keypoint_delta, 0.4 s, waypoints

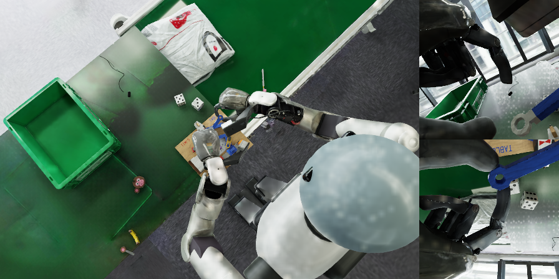R 36 1034 279, -41 88 -26, -81 -22 54, 19, tips 90 103 104, 39 135 132, 15 103 70, -4 109 76, -20 105 68. L -2 997 185, -26 92 30, 16 35 -93, 39, tips 96 -103 97, 41 -150 134, 15 -102 70, -3 -112 70, -17 -107 70. Camera 1236, -1 98 18, 100 1 0

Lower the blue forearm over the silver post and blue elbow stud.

R498583536511480458538494434 L429524435529507489506507495t500499500i500500500m500500500
